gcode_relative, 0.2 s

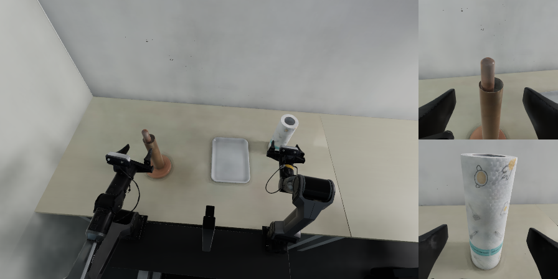R 381 -342 166, 97 -12 -21, -12 -99 0, 100. L 220 266 304, 98 -12 -18, -12 -99 1, 85. Camera -178 -15 1030, 54 2 -84, 8 -100 2

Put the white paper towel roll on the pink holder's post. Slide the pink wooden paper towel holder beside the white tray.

T1 G91 G1 X27.7 Y-2.7 Z-8.7
T2 G91 G1 X23.4 Y-2.3 Z-1.5 A0.0 B0.0 C0.0 S59.9
